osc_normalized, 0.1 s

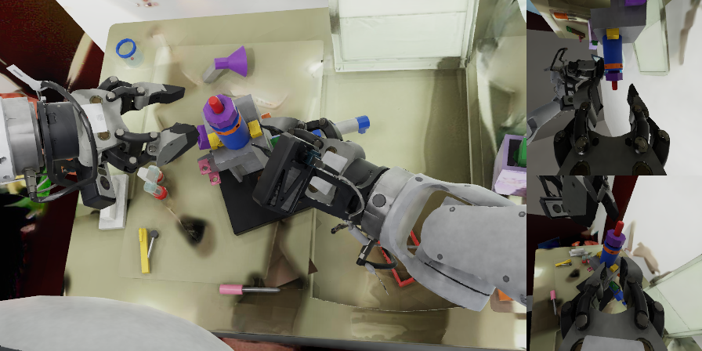R 347 -43 269, 47 88 -8, 85 -43 30, 22. L 352 40 316, 36 -78 -51, 92 39 5, 44. Camera 105 -205 847, 31 25 -92, 11 -97 -23

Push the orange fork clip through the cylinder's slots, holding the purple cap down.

[0.000, 0.000, 0.000, 0.000, 0.000, 0.000, 0.64, 0.000, 0.000, 0.000, 0.000, 0.000, 0.000, 0.25]
